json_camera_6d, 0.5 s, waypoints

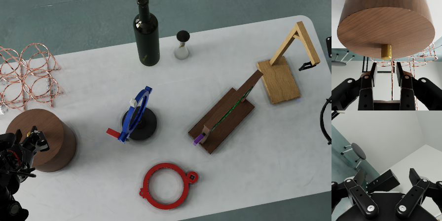R 487 -249 840, 5 -98 19, 55 -13 -82, 87. L -358 58 848, -15 -45 88, -98 21 -6, 38. Camera 1011, 0 -30 -96
{"right": {"position": [0.487, -0.249, 0.840], "rotation": [-0.832, -0.145, -0.535, 0.552, -0.133, -0.823], "gripper": 0.087}, "left": {"position": [-0.358, 0.058, 0.848], "rotation": [0.153, 0.869, 0.471, -0.976, 0.207, -0.064], "gripper": 0.038}}

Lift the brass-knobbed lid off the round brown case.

{"right": {"position": [0.487, -0.249, 0.840], "rotation": [-0.832, -0.145, -0.535, 0.552, -0.133, -0.823], "gripper": 0.087}, "left": {"position": [-0.358, 0.070, 0.874], "rotation": [0.151, 0.873, 0.464, -0.976, 0.206, -0.069], "gripper": 0.038}}
